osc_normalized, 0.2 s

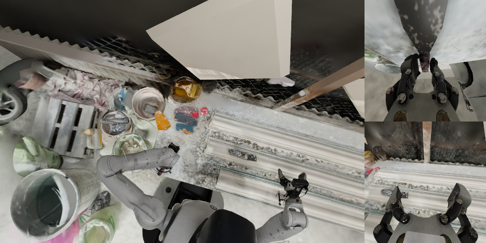R 451 -343 237, 92 26 -28, 27 -96 0, 120. L 179 297 20, -28 5 -96, -18 -98 0, 25. Camera 287 221 1438, 14 6 -99, 41 -91 0

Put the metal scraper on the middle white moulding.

[0.000, 0.000, 0.000, 0.000, 0.000, 0.000, -1.00, -0.001, 0.002, 0.137, 0.000, 0.006, -0.001, 1.00]
